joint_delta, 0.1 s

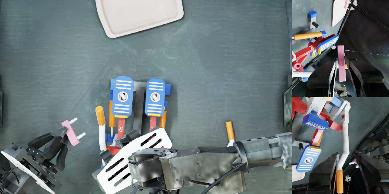R joints 10 16 -13 -6 59 -108, -81 64 209, 0 46 -89, -52 76 39, 27. L joints -48 -3 37 61 88 107, -51 163 192, 77 -49 -41, 60 30 74, 11. Camera 3 6 871, 3 -2 -100, 0 -100 2

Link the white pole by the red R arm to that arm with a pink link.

R501495499500504496501 L469541550568503498489
